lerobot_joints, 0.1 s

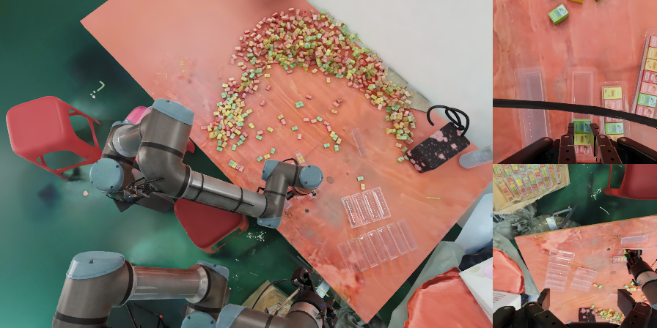R joints 45 -126 111 -95 -71 -41, 377 -368 421, 47 0 -88, 1 100 1, 88. L joints 42 -52 85 -123 -90 42, 562 -112 27, -1 0 -100, 100 0 -1, 23. Camera 284 -157 1329, 13 19 -97, 83 -56 0
{"right_j1.pos": 45.0, "right_j2.pos": -126.0, "right_j3.pos": 110.8, "right_j4.pos": -95.5, "right_j5.pos": -70.6, "right_j6.pos": -40.8, "right_grip.pos": 100, "left_j1.pos": 42.5, "left_j2.pos": -52.0, "left_j3.pos": 85.2, "left_j4.pos": -122.8, "left_j5.pos": -90.3, "left_j6.pos": 42.4, "left_grip.pos": 26}

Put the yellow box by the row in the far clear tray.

{"right_j1.pos": 45.0, "right_j2.pos": -126.0, "right_j3.pos": 110.8, "right_j4.pos": -95.5, "right_j5.pos": -70.6, "right_j6.pos": -40.8, "right_grip.pos": 100, "left_j1.pos": 42.4, "left_j2.pos": -51.9, "left_j3.pos": 85.0, "left_j4.pos": -122.9, "left_j5.pos": -90.3, "left_j6.pos": 42.2, "left_grip.pos": 0}
